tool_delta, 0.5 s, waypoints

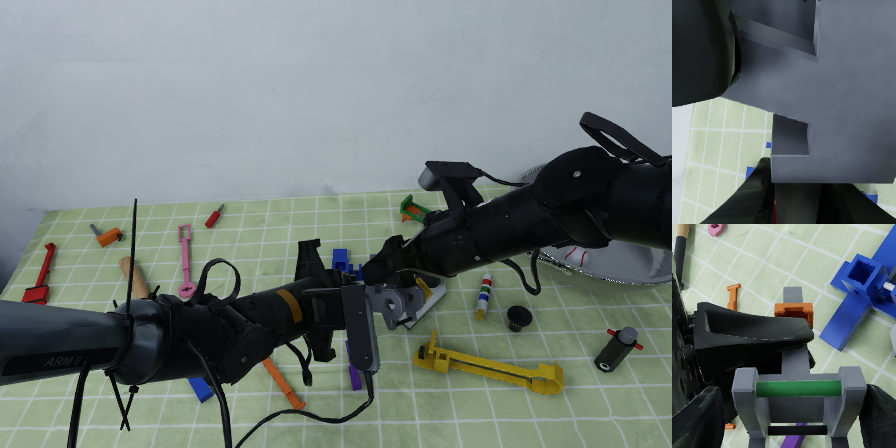R 40 389 315, -66 70 26, 70 46 54, 56. L -13 450 333, 50 58 65, 9 71 -70, 16. Camera 547, -5 70 71, 100 7 0

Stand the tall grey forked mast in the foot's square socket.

R500502466500500501499 L500500500500500500484
